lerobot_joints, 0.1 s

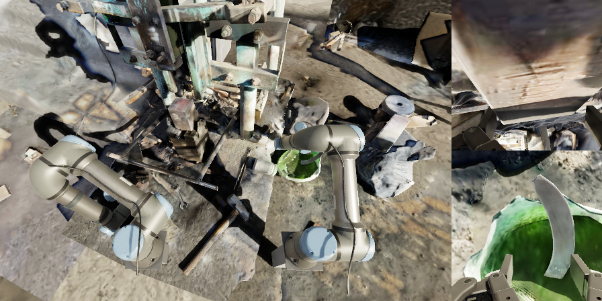R joints -90 -154 -84 -29 61 89, 700 -619 257, 4 -48 -88, -100 0 -4, 60. L joints -30 -154 -138 43 48 -114, 471 554 312, 72 -10 -69, 22 97 9, 88. Camera -125 -23 1502, 55 1 -84, 1 -100 -1
{"right_j1.pos": -89.7, "right_j2.pos": -154.2, "right_j3.pos": -83.8, "right_j4.pos": -29.5, "right_j5.pos": 60.9, "right_j6.pos": 89.4, "right_grip.pos": 69, "left_j1.pos": -29.6, "left_j2.pos": -153.9, "left_j3.pos": -137.9, "left_j4.pos": 42.6, "left_j5.pos": 47.9, "left_j6.pos": -113.9, "left_grip.pos": 100}

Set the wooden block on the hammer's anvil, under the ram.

{"right_j1.pos": -89.7, "right_j2.pos": -154.2, "right_j3.pos": -83.8, "right_j4.pos": -29.5, "right_j5.pos": 60.9, "right_j6.pos": 89.4, "right_grip.pos": 68, "left_j1.pos": -29.2, "left_j2.pos": -154.1, "left_j3.pos": -137.5, "left_j4.pos": 41.9, "left_j5.pos": 47.5, "left_j6.pos": -114.3, "left_grip.pos": 99}
